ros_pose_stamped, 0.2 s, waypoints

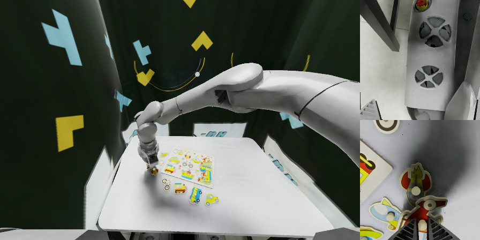R 325 191 55, 28 13 -95, -45 89 -1, 10. L -117 216 -151, 24 -1 -97, 12 -99 4, 119. Base. Camera -118 24 598, 86 -1 -51, 0 -100 1
right_pose: {position: {x: 0.3247, y: 0.1913, z: 0.0549}, orientation: {x: -0.230, y: 0.960, z: 0.030, w: 0.155}}
right_gripper: {position: 0.0104}
left_pose: {position: {x: -0.1168, y: 0.2156, z: -0.1512}, orientation: {x: 0.991, y: 0.062, z: 0.121, w: 0.014}}
left_gripper: {position: 0.1187}
base: {forward: 0.0000, left: 0.0000, turn_left: 0.000}

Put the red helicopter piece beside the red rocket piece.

right_pose: {position: {x: 0.3225, y: 0.2092, z: 0.0528}, orientation: {x: -0.230, y: 0.960, z: 0.030, w: 0.155}}
right_gripper: {position: 0.0000}
left_pose: {position: {x: -0.1167, y: 0.2155, z: -0.1511}, orientation: {x: 0.990, y: 0.062, z: 0.123, w: 0.017}}
base: {forward: -0.0001, left: -0.0001, turn_left: 0.000}
